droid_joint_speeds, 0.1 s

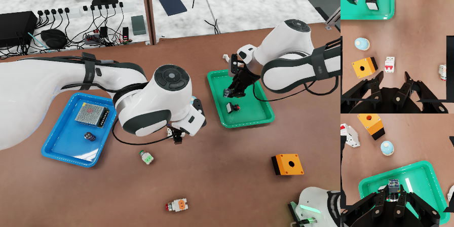R joints -29 24 44 -132 -14 156 -48, 510 -328 85, 7 20 -98, 96 -29 0, 39. L joints -28 33 -34 -105 24 133 16, 343 -35 127, 0 -4 -100, -100 0 0, 70. Camera 144 10 723, 42 -5 -91, -14 -99 -1

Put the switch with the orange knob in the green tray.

[0.22, 0.24, -0.34, 0.08, -0.14, 0.20, 0.01, 1.00, 0.03, 0.01, -0.02, -0.01, 0.00, 0.00, 0.01, 0.22]
